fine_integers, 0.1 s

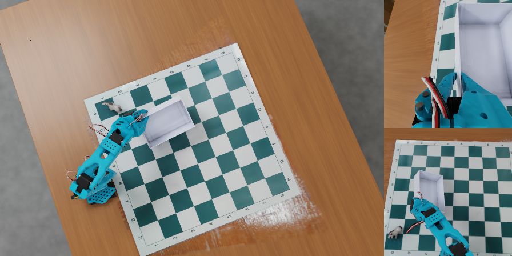R 186 156 102, 59 45 -67, 13 -87 -47, 2. Camera 218 -160 1498, 6 16 -99, 95 -32 0
18615,15637,10180,-24906,395,-8598,165

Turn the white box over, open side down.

19672,12750,13597,-23171,4779,-8266,0
